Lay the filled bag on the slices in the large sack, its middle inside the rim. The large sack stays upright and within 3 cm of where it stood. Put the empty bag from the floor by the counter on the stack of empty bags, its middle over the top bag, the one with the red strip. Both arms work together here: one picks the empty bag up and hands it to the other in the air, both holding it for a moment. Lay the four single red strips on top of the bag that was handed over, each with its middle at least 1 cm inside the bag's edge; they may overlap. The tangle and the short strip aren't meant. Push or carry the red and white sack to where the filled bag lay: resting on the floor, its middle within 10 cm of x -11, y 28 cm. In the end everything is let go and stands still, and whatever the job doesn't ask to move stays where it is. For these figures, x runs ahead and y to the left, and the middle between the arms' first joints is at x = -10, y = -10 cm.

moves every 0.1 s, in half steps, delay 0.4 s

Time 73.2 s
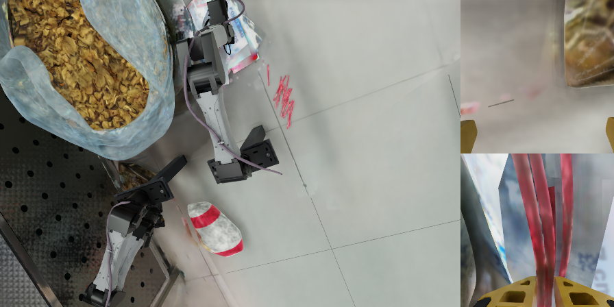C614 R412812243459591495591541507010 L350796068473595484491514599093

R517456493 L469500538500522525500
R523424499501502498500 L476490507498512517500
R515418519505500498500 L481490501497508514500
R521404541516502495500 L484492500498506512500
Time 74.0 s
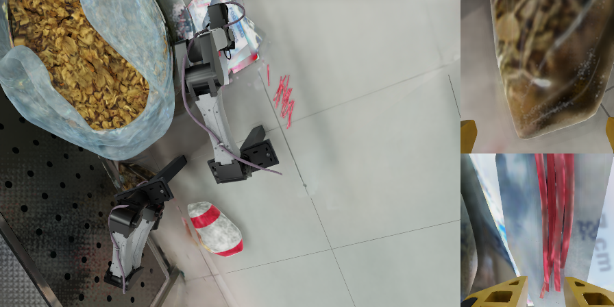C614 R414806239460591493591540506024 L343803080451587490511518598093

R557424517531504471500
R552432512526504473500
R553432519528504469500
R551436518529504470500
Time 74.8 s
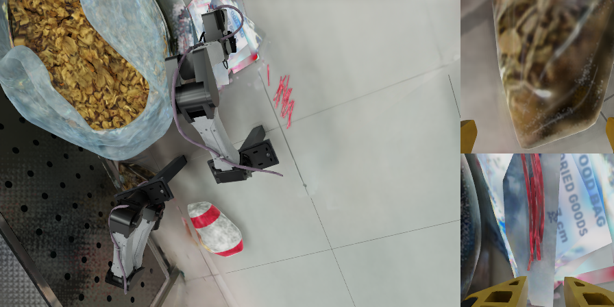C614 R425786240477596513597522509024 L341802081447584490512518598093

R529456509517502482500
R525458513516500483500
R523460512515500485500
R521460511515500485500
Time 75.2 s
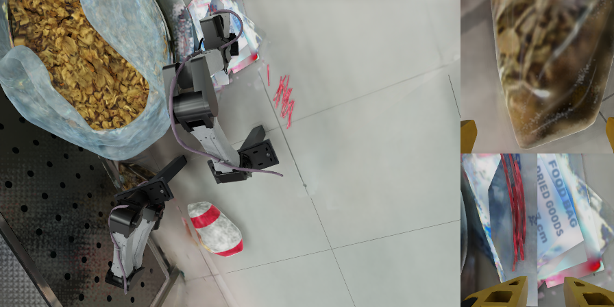C614 R429781241485597521599513508024 L341802081447584491512518598093

R522462510515500485500
R521462511515500485500
R519466510513498489500
R515470510510498490500
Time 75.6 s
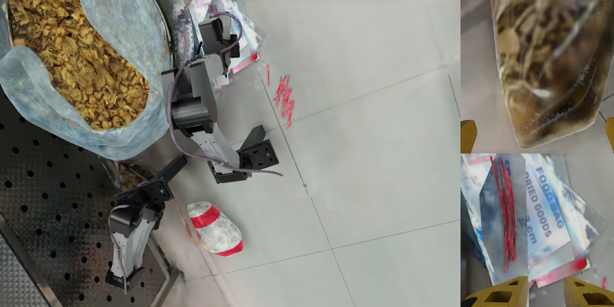C614 R432778241490596525599508508024 L341802081447584491512518598093

R510474510509498491500
R510474510508498493500
R509474509508498493500
R509476509507498495500
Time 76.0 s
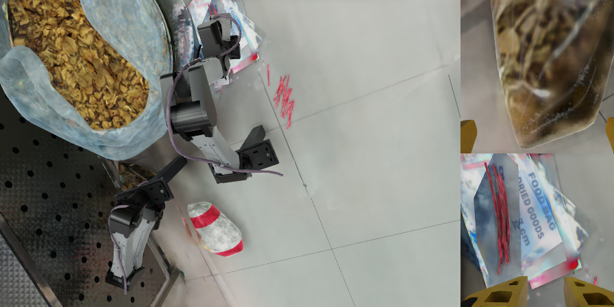C614 R433777241494596528600504508024 L341802081447584491512518598093

R506480510507498495500
R504490505
R503496499
hold
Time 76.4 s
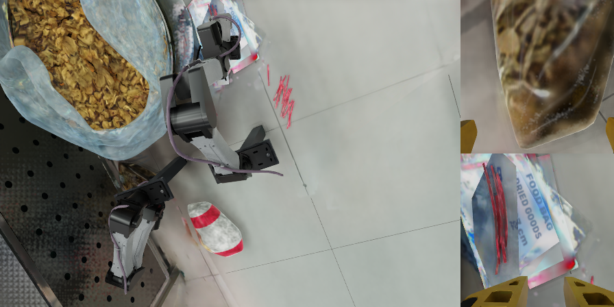C614 R434775242495595530600503508024 L341802081447584491512518598093

hold
hold
hold
hold
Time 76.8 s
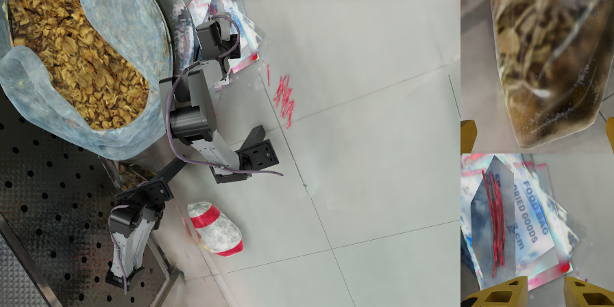C614 R435774242497595532600501509024 L341802081447584491512518598093

L500522496
L502542492497500501500
L503552499
L505550516
L503550520
L504556518
L506564519503504495500
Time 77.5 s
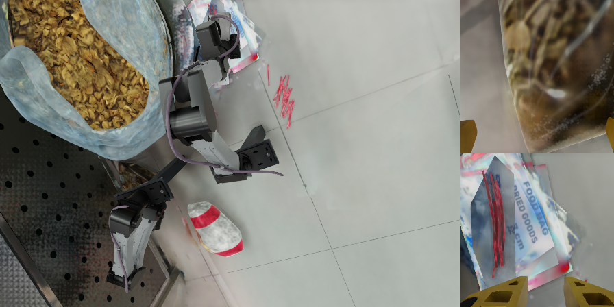C614 R434773242496595532600501509024 L341807077446583488510521597093

L506578519504506493500
L491540513500504496500
L478516511
L471508516
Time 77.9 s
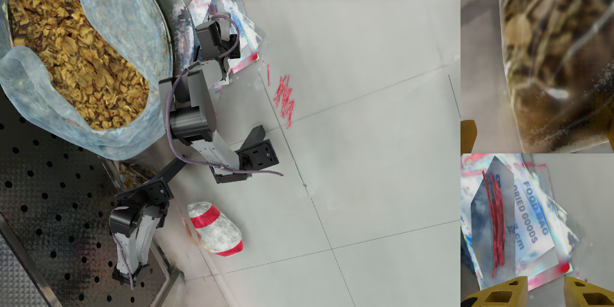C614 R434773242496595532600501509024 L341814078445583488509520598093

L474506515507496499500
L478506516508494498500
L480504512507492499500
L480502508506492501500
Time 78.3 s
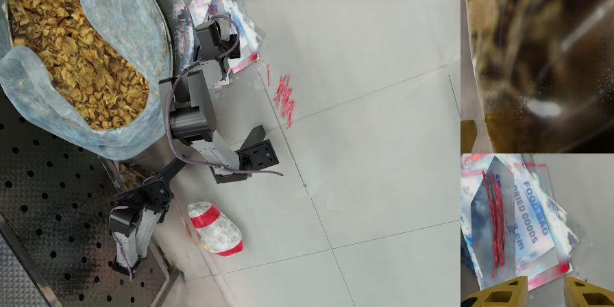C614 R434773242496595532600501509024 L338819078446583488514523596093

L480502503505494503500
L478500502504494505500
L476500498502496505500
L475498496502496505460
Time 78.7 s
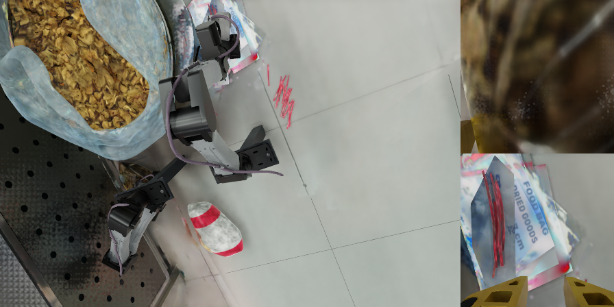C614 R434773242496595532600501509024 L335819079448585489514521597093

L475498496502496505460
L480498496502496505460
L482498495502496505460
L483498493502498505460
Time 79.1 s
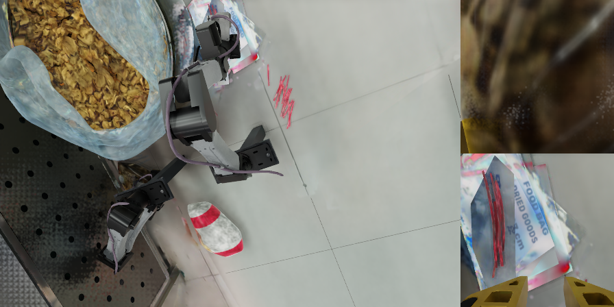C614 R434773242496595532600501509024 L333820080449585490514519597089

L483498493501498507460
L483498493501498507490
L483498493501498507490
L485498494502498505490
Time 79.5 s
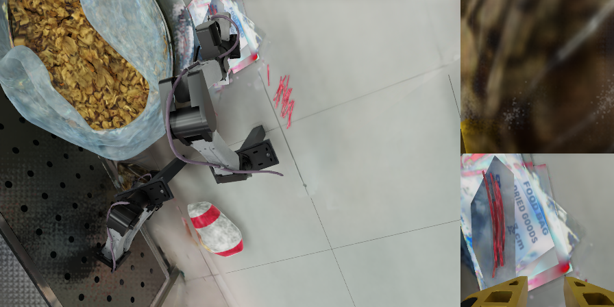C614 R434773242496595532600501509024 L333820080449586490513519597087

L487498495502498505490
L509464482501500489490
L534430470501500473490
L556412462497502460490
L566412458491506457490
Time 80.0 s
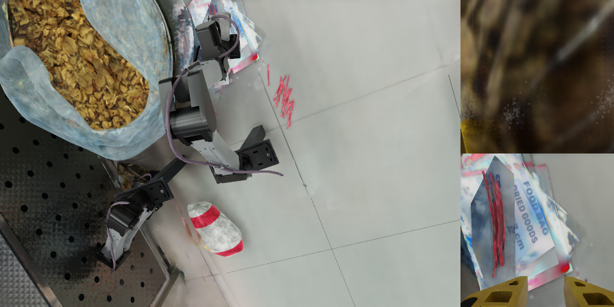C614 R434773242496595532600501509024 L333820080449586490513519597087

L569426464492510455490
L570432471493510453490
L569436473492510451490
L569438473492510451490
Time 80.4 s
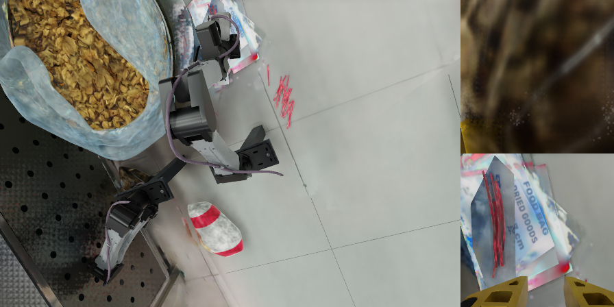C614 R434773242496595532600501509024 L339810075467594492514514598087

L567440472493508449490
L566440474493508449490
L571436470493506449490
L576432468494506452490
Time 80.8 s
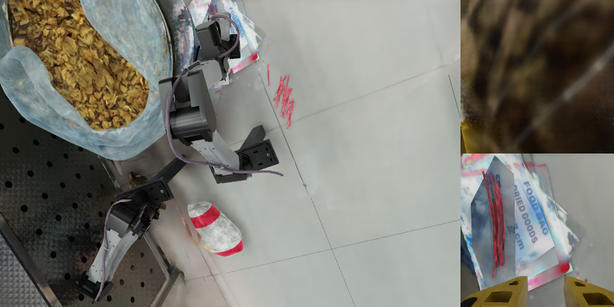C614 R434773242496595532600501509024 L350800070492599492521509597086

L573408462496514466490
L571388456498520478490
L541372461498536487490
L510372469496550491490
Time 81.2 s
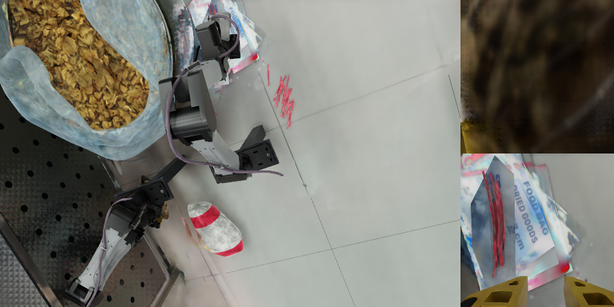C614 R434773242496595532600501509024 L359791066517598492524503597086

L478384486495560493490
L461396497494562494490
L452406509492560494490
L448410508487556495490
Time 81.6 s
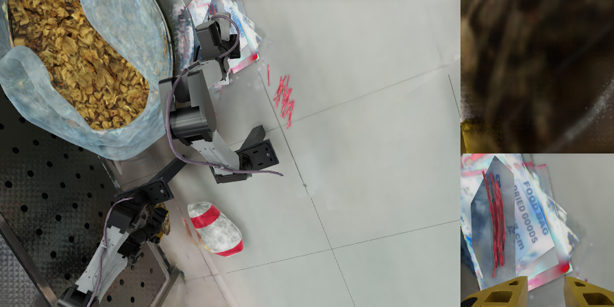C614 R434773242496595532600501509024 L366771059524597489534502594086

L444414511484554496490
L444418516484552496490
L446422521481550497490
L444424524479548498490
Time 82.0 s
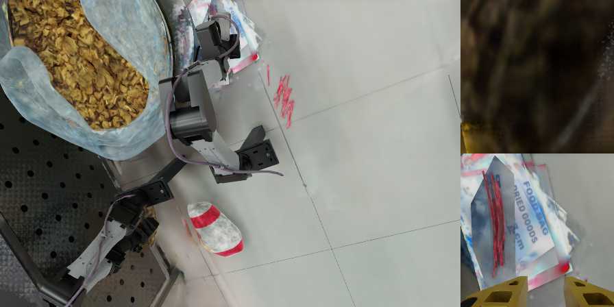C614 R434773242496595532600501509024 L357754060519596479561505579086

L446428530478546499490
L445428534478544499490
L447430540478544504490
L445430543477542506490
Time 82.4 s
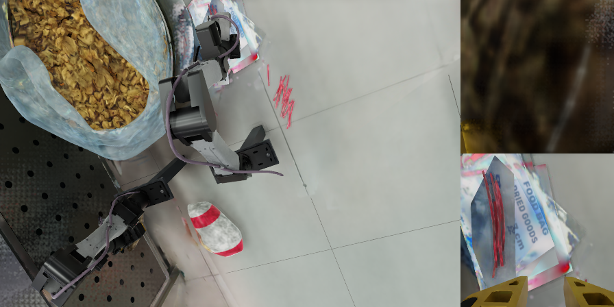C614 R434773242496595532600501509024 L346740064510594467581512557086

L442426549476540512490
L444424554477538517490
L440408557479532527490
L437394559481528535490
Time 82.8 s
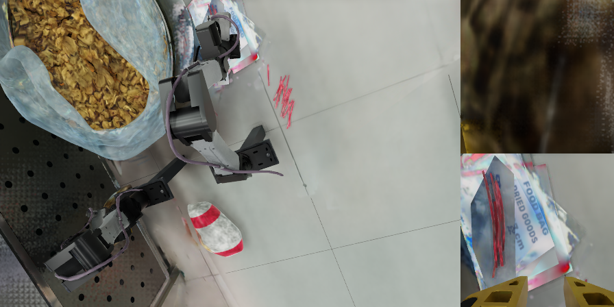C614 R434773242496595532600501509024 L337729073497590458594518530086

L441378564489522542490
L447370565495516547490
L461364565504512548490
L470362568512508545490
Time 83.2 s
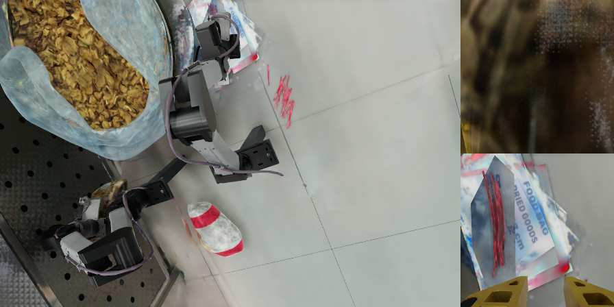C614 R434773242496595532600501509024 L330719086479587455597525503086

L481360569521506541490
L486360572528506540490
L494364576536506535490
L500370584543508530490
